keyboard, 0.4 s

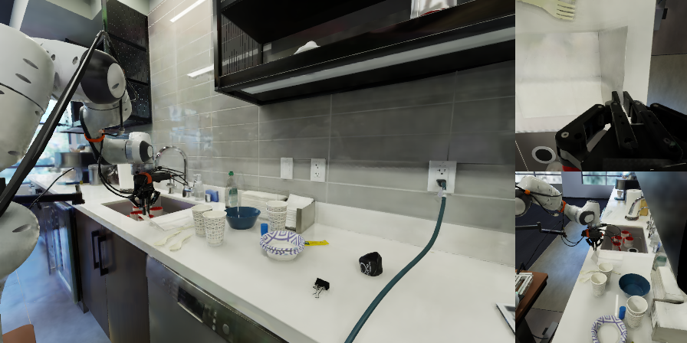R -496 270 854, 2 100 2, -63 3 -77, 9. Camera 347, 0 10 99, 100 0 0

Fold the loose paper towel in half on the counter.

> r1 w1 x9
